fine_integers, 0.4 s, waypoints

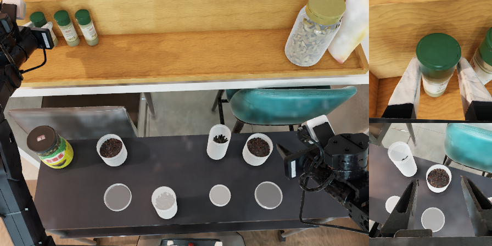R 278 -213 136, 75 32 -58, 39 -92 0, 52. L 607 415 158, 95 -8 -32, -8 -100 -1, 37. Camera 6 15 776, 45 1 -89, 2 -100 -1
27768,-21336,13621,-25886,-5209,-13302,5218,60732,41495,15785,25137,-1078,18085,3744

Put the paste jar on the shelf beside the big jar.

27755,-21320,13608,-25903,-5197,-13278,5250,60732,41495,15786,25202,-1078,17995,5260
